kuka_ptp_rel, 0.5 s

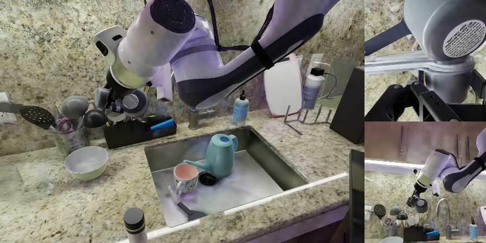R joints -13 36 21 -90 -75 161 15, 837 75 322, 73 -13 -67, -46 63 -62, 62. Camera 377 427 592, 45 -72 -53, -84 -54 0

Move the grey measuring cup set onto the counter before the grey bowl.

PTP_REL {A1 -2.91, A2 7.26, A3 7.93, A4 2.96, A5 13.77, A6 -3.38, A7 -8.74}
GRIP(21.0)
